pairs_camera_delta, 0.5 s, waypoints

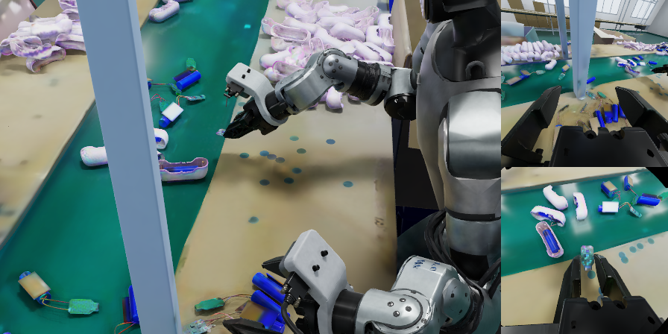R -32 -63 1185, -69 34 64, 42 -53 74, 19. L 3 137 735, -83 -9 56, 49 -59 64, 82. Camera 721, 0 -80 -60

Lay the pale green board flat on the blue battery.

R: position x=-41 y=+17 z=-26 rotation rx=+1.3 ry=-13.8 rz=-10.9 grip=-7 | L: position x=+0 y=+0 z=+0
